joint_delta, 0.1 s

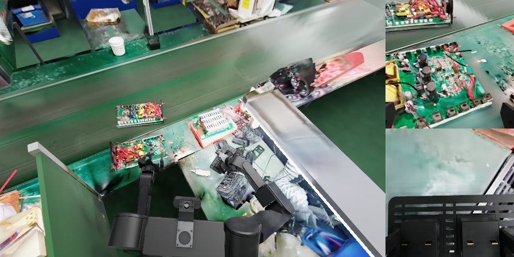R joints -35 42 47 -89 -43 25 53, 474 -194 43, 40 38 -83, 83 -54 15, 89. L joints -1 -5 1 112 6 1 -43, 448 221 96, 93 -2 -38, -1 -100 2, 99. Camera -86 -9 1227, 56 0 -83, 5 -100 3

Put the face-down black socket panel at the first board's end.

R495499495489491497516485 L497500500499500500504500
